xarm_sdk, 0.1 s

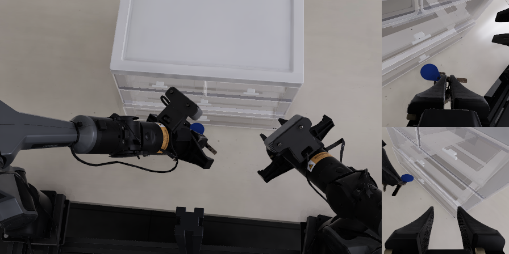R 182 -162 124, 64 47 -61, 68 -71 18, 40. L 160 -18 94, 28 -56 -78, -60 -74 31, 5. Camera -131 -27 978, 34 3 -94, 9 -100 0
right.set_servo_cartesian([182.0, -161.6, 124.0, 163.8, -50.8, 56.8])
right.set_gripper_position(341)
left.set_servo_cartesian([160.0, -18.2, 93.9, 158.5, -32.6, -27.4])
left.set_gripper_position(43)

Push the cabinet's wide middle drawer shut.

left.set_servo_cartesian([156.1, -21.8, 85.9, 160.0, -33.4, -31.1])
left.set_gripper_position(0)
